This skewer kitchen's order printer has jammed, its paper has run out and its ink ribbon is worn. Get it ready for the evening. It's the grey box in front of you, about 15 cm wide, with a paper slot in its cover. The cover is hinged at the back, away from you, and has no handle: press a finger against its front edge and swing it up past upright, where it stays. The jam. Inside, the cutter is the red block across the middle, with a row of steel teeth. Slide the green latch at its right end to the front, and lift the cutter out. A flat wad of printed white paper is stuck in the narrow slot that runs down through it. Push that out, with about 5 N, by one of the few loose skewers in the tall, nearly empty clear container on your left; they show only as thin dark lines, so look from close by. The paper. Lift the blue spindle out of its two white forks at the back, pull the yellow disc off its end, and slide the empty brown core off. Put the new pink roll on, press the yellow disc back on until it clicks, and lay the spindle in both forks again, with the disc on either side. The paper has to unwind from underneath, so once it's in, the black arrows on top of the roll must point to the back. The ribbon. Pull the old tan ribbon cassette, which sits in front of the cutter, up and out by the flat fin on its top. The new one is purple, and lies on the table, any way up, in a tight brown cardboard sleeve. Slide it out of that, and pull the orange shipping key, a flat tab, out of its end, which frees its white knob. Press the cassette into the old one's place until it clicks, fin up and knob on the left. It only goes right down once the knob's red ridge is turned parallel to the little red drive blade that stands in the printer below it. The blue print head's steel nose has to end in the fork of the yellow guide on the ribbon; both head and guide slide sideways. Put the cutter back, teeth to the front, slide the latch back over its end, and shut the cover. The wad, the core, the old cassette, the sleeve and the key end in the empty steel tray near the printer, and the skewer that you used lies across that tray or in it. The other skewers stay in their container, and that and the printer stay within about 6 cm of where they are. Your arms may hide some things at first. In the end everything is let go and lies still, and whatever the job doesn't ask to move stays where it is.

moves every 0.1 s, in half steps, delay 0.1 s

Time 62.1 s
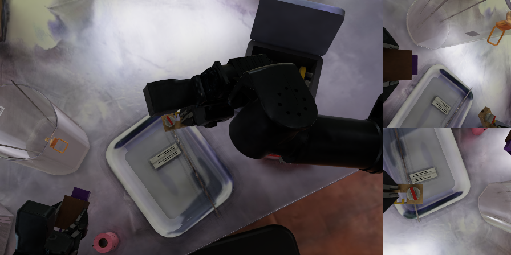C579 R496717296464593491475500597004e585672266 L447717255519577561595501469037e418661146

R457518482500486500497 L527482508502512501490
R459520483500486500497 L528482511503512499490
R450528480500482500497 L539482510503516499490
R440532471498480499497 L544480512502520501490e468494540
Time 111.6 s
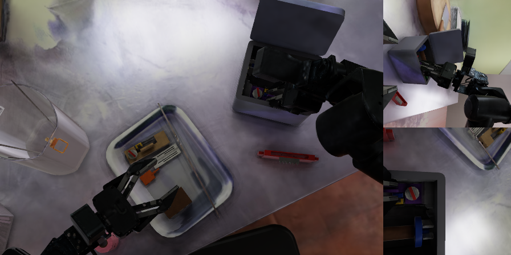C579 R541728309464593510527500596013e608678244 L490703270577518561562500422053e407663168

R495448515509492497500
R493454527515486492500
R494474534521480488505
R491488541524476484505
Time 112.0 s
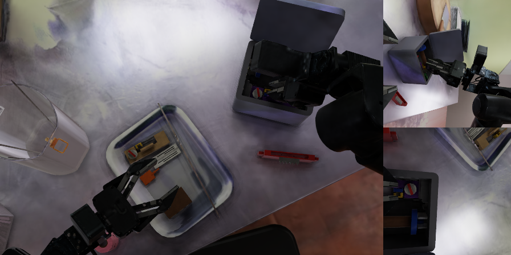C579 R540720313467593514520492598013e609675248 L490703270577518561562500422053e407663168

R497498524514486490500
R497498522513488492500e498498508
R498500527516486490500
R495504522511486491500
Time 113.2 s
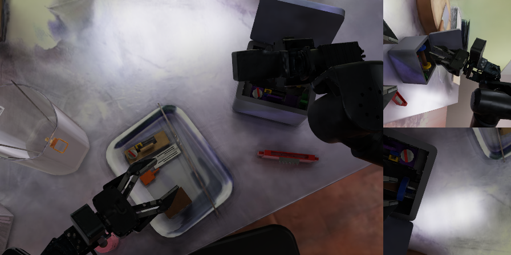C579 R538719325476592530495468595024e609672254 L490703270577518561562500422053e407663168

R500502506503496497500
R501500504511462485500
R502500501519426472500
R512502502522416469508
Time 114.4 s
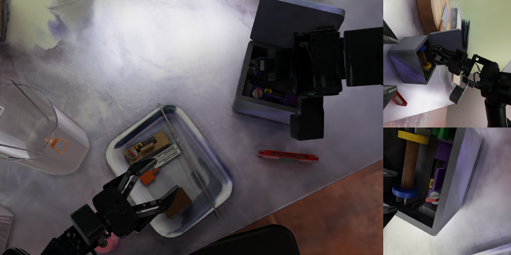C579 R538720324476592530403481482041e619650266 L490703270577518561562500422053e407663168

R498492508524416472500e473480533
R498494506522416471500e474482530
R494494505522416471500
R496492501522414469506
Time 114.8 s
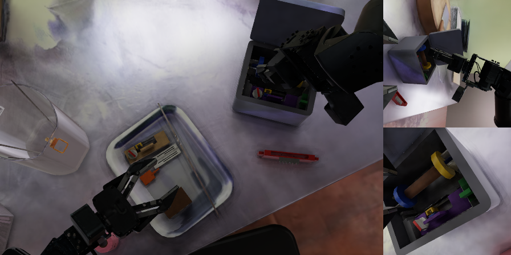C579 R539720326477592531432508427041e615645273 L490703270577518561562500422053e407663168

R495494496522412469506
R497494497514450483500
R503496497504488495500
R504498501
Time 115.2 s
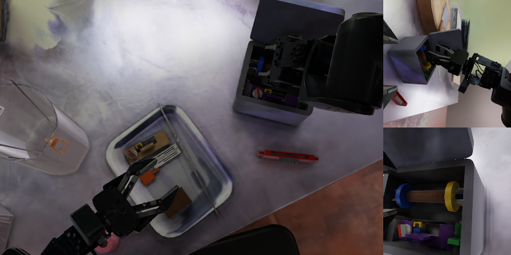C579 R538719326477592532474525407047e614639276 L490703270577518561562500422053e407663168

hold
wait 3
R502524501
R499542502
R499538497
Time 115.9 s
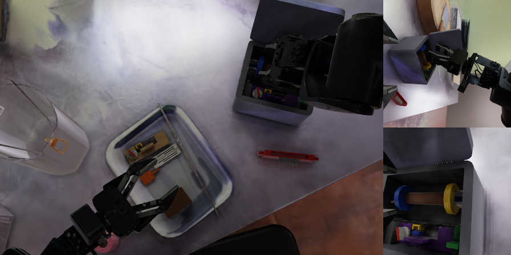C579 R538721327477592532474526407047e614639276 L490703270577518561562500422053e407663168

R497532497498498499500
R497530501
R498532499
R496528499
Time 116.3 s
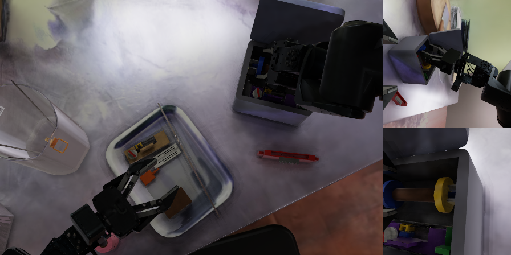C579 R538727327477592532474526407047e612641276 L490703270577518561562500422053e407663168

R496522499
R497518501
R497514503
R497512501
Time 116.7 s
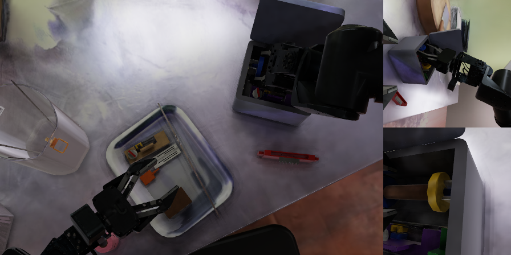C579 R537731327477592531474525407047e611643276 L490703270577518561562500422053e407663168

R496512501
R496514501
R496512501
R498508499499500497460
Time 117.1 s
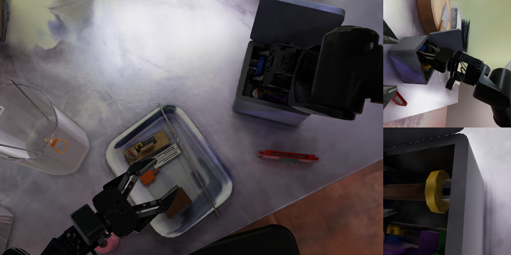C579 R537733328477592531474525407047e610644276 L490703270577518561562500422053e407663168

R500504500499500497460
R500502500500500500460
R500502500500500500460
R500502500500500500460
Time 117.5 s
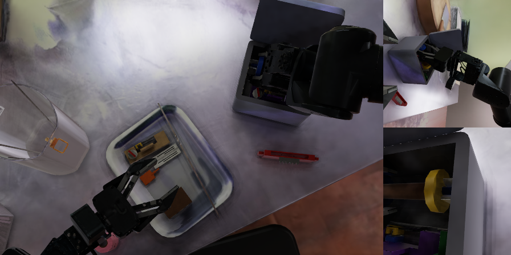C579 R537733328477592531475525407043e609644277 L490703270577518561562500422053e408664167

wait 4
Le521516481
Le541530465
Le551536457
Le554534461
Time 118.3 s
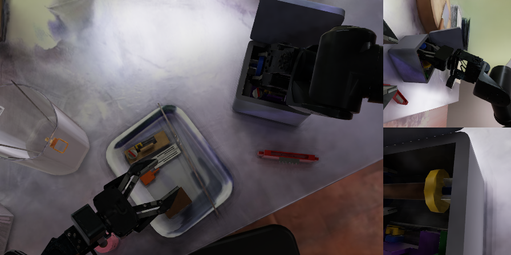C579 R537733328477592531475525407043e609644277 L490704269578518561561501421053e414668162

Le558532464
Le561532467
Le562530469
Le563528474
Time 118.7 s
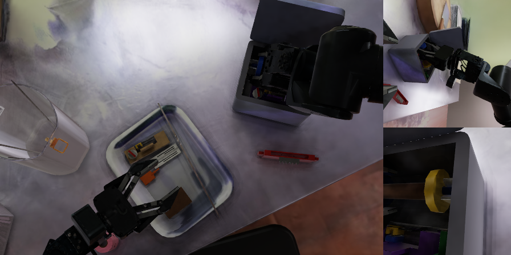C579 R537733328477592531475525407043e609644277 L490704269578518561561501421053e424674157

Le566526477
Le569524480
Le570522484
L499498504e564518489
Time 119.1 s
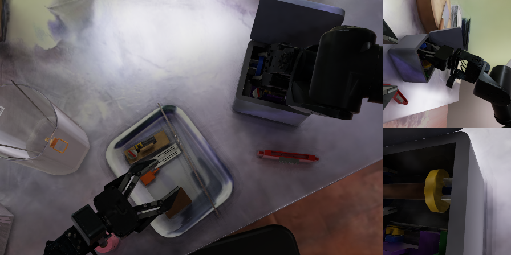C579 R537733328477592531475525407043e609644277 L490704269578518561561501421053e436679152

hold
hold
hold
hold
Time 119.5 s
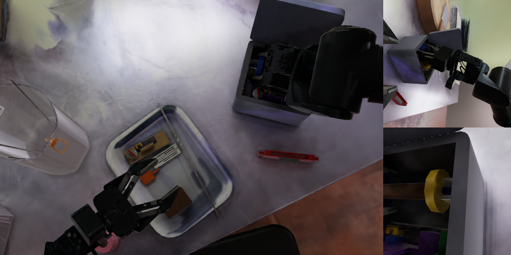C579 R537733328477592531475525407043e609644277 L490703270577517561562500422053e443681151

hold
R500490500
R500478500
R498458499
R496442501
R496428501
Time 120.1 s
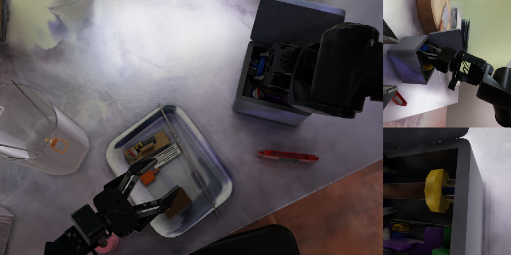C579 R537728326478593530475524406043e610642277 L490703270577518561562500422053e443681151

R494418500501502503490
R494442505
R488456498498516499490
R487460481490530497490
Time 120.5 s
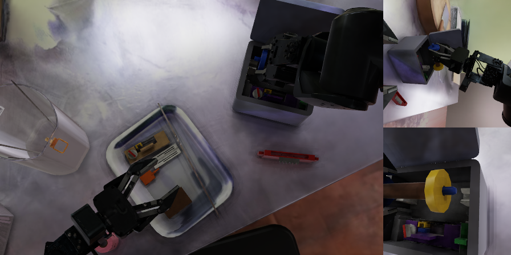C579 R538718325482594530469524408043e610640278 L490703270577518561562500422053e443681151

R471466478489532501490
R475482480487534502490
R476492476485536502490e468500515
R479492479485536500490e478480518
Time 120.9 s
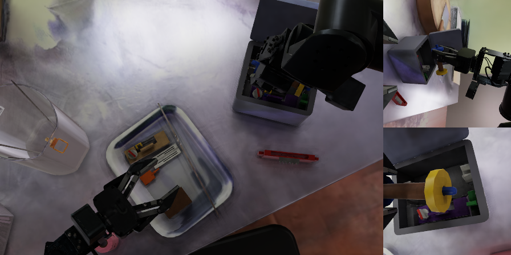C579 R532714319488596524447514417043e603644280 L490703270577518561562500422053e443681151

R489490488489534494490
R486490485490534497490
R483494480488534498490
R484496478486534498490
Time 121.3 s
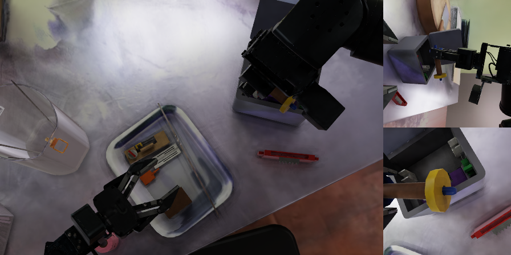C579 R530712315495598519429510430043e600642282 L490703270577518561562500422053e443681151

R484496478489534496490
R484498478489534496490
R481500473486534498490
R482502471485534500490
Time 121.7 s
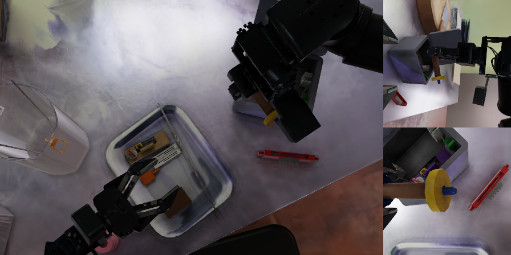C579 R527712310503600508412506453043e598644282 L490703270577518561562500422053e443681151

R482504471487534500490
R482506471488534498490
R480506471486534498490
R477506472485534500490
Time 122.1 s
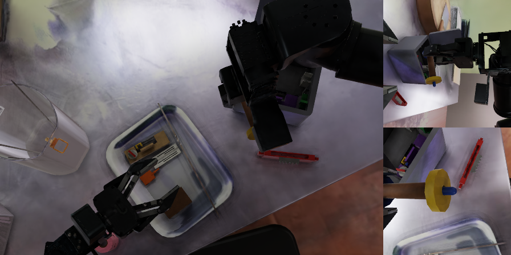C579 R524714305506600498403505478043e598647281 L490703270577518561562500422053e443681151

R479508473487534500490e496504499
R479508473487534500490e497502501
R483510474486532498490
R481510473486532498490
